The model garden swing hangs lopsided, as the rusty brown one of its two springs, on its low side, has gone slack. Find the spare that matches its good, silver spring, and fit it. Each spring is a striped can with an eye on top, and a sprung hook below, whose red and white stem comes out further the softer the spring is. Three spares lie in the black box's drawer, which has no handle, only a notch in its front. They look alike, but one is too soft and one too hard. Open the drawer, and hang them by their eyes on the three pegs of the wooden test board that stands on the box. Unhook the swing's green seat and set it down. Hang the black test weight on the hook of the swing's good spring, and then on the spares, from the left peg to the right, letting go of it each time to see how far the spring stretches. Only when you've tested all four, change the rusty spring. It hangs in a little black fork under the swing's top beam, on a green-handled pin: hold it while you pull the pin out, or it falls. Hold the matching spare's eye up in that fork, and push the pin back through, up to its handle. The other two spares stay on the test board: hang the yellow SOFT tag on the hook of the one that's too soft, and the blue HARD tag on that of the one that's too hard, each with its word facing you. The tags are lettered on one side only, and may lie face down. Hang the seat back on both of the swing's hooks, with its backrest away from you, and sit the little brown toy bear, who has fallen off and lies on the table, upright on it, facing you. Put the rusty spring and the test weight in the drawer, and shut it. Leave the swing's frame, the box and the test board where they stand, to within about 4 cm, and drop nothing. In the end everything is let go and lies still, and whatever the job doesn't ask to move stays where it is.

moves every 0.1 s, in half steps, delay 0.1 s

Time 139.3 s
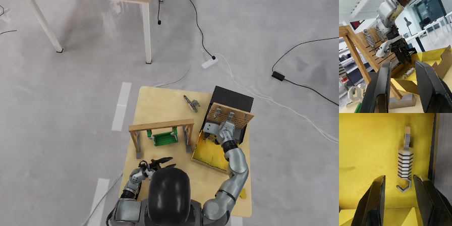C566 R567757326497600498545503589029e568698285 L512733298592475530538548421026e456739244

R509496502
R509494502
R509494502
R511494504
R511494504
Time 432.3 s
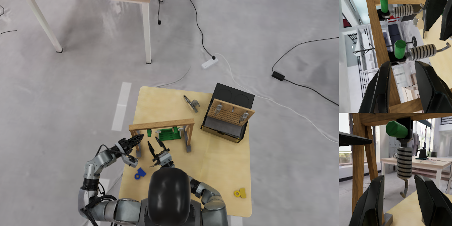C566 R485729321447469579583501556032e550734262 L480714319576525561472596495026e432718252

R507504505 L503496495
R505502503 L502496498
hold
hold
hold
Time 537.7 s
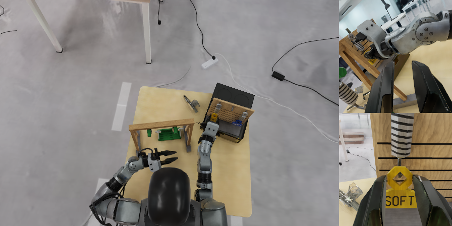C566 R558729352533505594594499467027e544735262 L515721302598502519515552416019e440728256

R504500509
R504500509
R503500507
R503502507
R503500507
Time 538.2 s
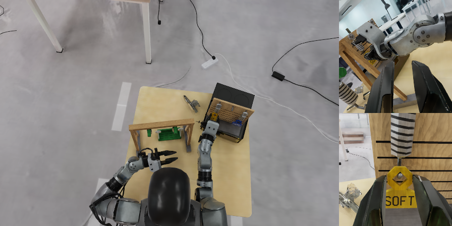C566 R559730353533505594594499467027e544734263 L515721302598502519515552416019e440728256

R503502507
R503502507
R503504506
R503502506
R503502504
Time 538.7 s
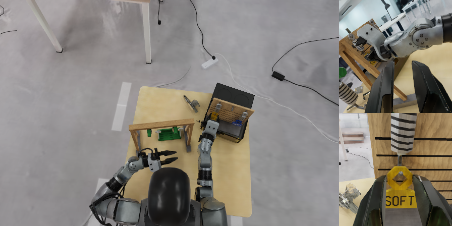C566 R559732354533505594594499467027e544734264 L515721302598502519515552416019e440728256

R502502502
hold
hold
hold
hold
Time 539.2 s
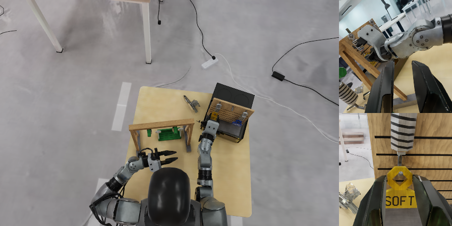C566 R559732355533505594594499467027e544734264 L515721302598502519515552416019e440728256

R500498500
R500496498
R499492494
R496486491
R493486487
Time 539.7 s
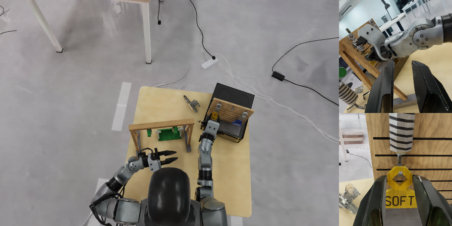C566 R560731354534505594594500466027e544734263 L515721302598502519515552416019e440728256

R491486483
R491488485
R492488487
R494492489
R494494491
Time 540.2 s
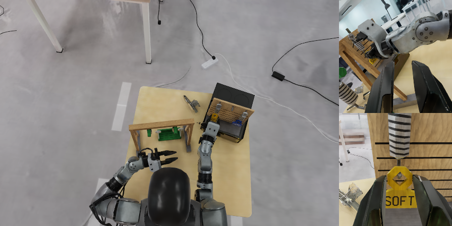C566 R559729351533505594594501467027e544735261 L515721302598502519515552416019e440728256

R497494494
R495496495
R497498493
R496498491
R496498491
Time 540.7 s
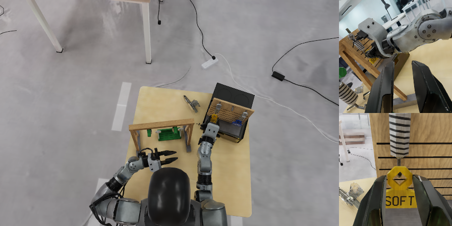C566 R558729350533505594594501467027e543735260 L515721302598502519515552416019e440728256

R497498493
R495500493
R495502493
R497504493
R497502493
